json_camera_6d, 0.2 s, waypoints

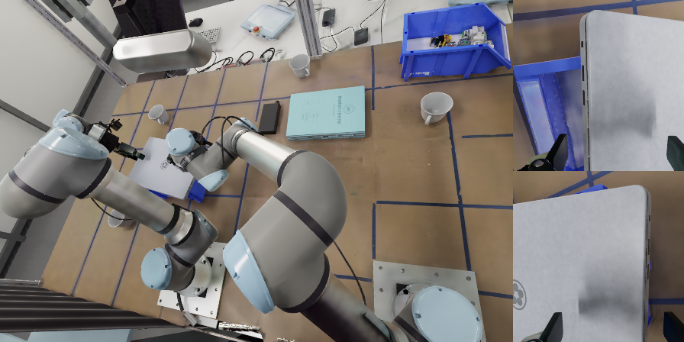R -251 -1 1009, -14 26 95, 93 37 4, 88. L -487 -51 1130, 73 45 51, 59 -4 -81, 87. Camera 927, -34 -41 -84
{"right": {"position": [-0.251, -0.001, 1.009], "rotation": [0.340, -0.893, 0.296, 0.930, 0.366, 0.035], "gripper": 0.088}, "left": {"position": [-0.487, -0.051, 1.130], "rotation": [0.342, -0.893, 0.292, 0.590, -0.038, -0.806], "gripper": 0.087}}

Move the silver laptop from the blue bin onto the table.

{"right": {"position": [-0.252, 0.004, 1.018], "rotation": [0.340, -0.891, 0.300, 0.930, 0.366, 0.035], "gripper": 0.088}, "left": {"position": [-0.480, -0.047, 1.136], "rotation": [0.343, -0.893, 0.292, 0.589, -0.038, -0.807], "gripper": 0.087}}
